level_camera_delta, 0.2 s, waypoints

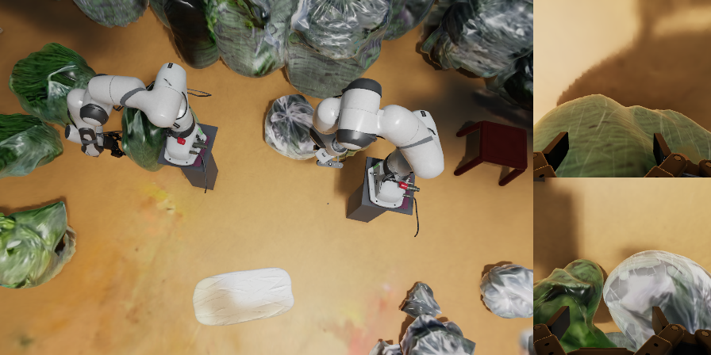R 335 1516 671, 4 94 34, -99 0 12, 88. L -806 1765 788, 47 87 15, -27 -2 96, 88. Camera 1901, 2 95 32, 100 -2 0

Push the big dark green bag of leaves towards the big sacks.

R500500500500500500501 L501506499498507500500
